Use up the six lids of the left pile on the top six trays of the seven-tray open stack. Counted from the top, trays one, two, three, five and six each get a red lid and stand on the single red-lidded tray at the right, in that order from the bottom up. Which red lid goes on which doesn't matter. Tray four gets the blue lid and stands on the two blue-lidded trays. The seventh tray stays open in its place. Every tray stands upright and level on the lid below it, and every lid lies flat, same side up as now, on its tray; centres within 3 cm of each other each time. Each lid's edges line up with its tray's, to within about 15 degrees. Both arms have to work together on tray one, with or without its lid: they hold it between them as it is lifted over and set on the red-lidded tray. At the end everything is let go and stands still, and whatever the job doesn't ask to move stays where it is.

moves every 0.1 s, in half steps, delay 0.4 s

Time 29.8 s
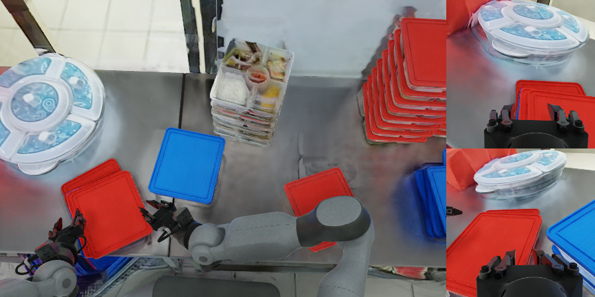C565 R435794332431554548565519573031e569709298 L382788325475563573588483545059e349674235

hold
hold
hold
hold
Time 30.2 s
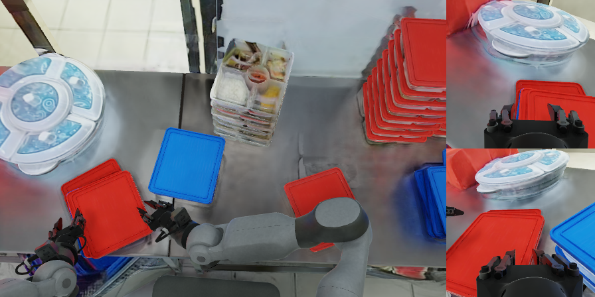C565 R433794332431554548565519574031e568711298 L382788325475563573588483545059e349674235

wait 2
R502506502 L500512500500500500477
R502512502 L502524500500500500477
R504516500 L500534500498500500484
R504516498 L500532500498500500495
R502516498 L498530500
R502516498e505522492 L498530500
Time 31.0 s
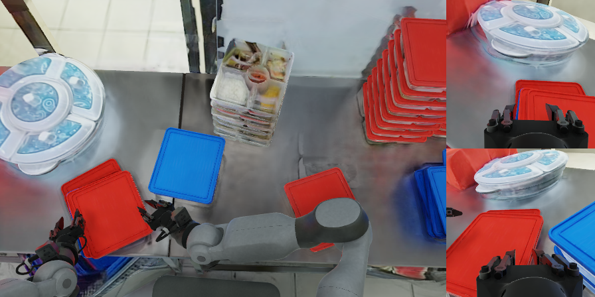C565 R434794333431554548565519573031e568712297 L382789325475563573588483545046e349676234

R500518496e505524490 L498532500
R500514498 L498526500
R498514498 L498522500
R496516496 L500520502
